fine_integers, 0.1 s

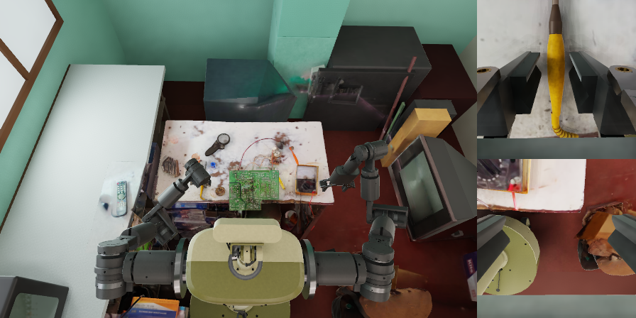R 399 -423 136, 0 0 -100, 0 -100 0, 78. L 469 203 20, 18 -2 -98, -7 -100 0, 25. Camera -141 26 1375, 49 -1 -87, 1 -100 1
39946,-42289,13553,-31383,-15,-77,7760,46942,20294,1950,31162,-1120,2792,2523

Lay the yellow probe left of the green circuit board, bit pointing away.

39946,-42289,13553,-31383,-15,-77,7760,46937,20286,1950,31164,-1093,2795,3124
